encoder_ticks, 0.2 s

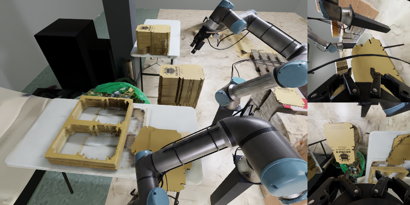R joints 45 -127 111 -95 -71 -42, 368 -328 429, 47 -1 -88, -1 100 -1, 88. L joints 107 -53 80 -69 -130 65, 507 384 127, -36 -78 -51, 29 43 -85, 65. Camera 519 698 948, 7 -70 -71, -100 -10 0
2560,598,3312,971,1241,1572,88,3262,1446,2959,1260,573,2788,65

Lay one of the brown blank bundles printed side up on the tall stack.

2560,598,3312,971,1241,1572,88,3428,1549,2898,1371,432,2813,66
